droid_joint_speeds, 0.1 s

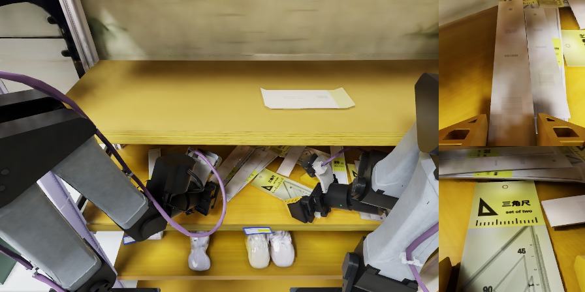R joints -22 94 18 13 -57 -58, 266 -186 12, 55 69 -48, 78 -62 0, 92. L joints -39 87 11 47 -5 -2, 268 31 38, 73 -48 -49, -55 -84 -1, 34. Camera -155 6 526, 76 1 -65, 0 -100 -1

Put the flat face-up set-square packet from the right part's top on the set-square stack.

[0.00, 0.00, 0.00, 0.00, 0.00, 0.00, 0.00, 0.02, 0.01, -0.01, 0.03, 0.02, 0.01, 0.71]
